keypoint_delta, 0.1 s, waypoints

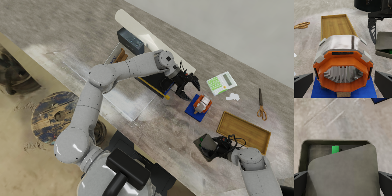R 343 928 63, -37 86 36, 83 13 55, 80. L 260 822 319, 71 47 -53, -60 1 -80, 84. Camera 954, 0 94 34, 100 0 0

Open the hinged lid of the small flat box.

R526496517473468479447508461 L499501500503498500502499500
